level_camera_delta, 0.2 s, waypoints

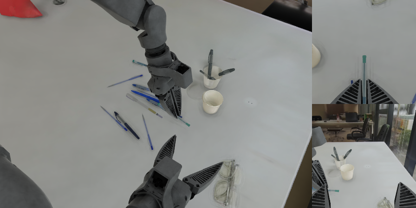R 98 643 326, 54 35 76, 82 -3 -57, 119. L 65 778 534, 26 94 -22, -65 0 -76, 7. Camera 825, 0 81 59, 100 0 0

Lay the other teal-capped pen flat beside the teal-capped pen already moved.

L503488500499500499496
